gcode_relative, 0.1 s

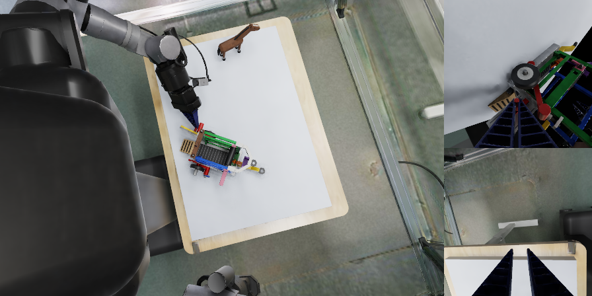R 201 -292 153, 18 -21 -96, -97 12 -21, 23. L 183 202 56, 21 -71 -68, 57 -48 67, 7. Camera 211 -50 995, 4 16 -99, 97 -24 0

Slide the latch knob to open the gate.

T1 G91 G1 X0.0 Y0.0 Z0.0 A0.0 B0.0 C0.0 S22.2
T2 G91 G1 X0.0 Y0.0 Z0.0 A0.0 B0.0 C0.0 S5.6
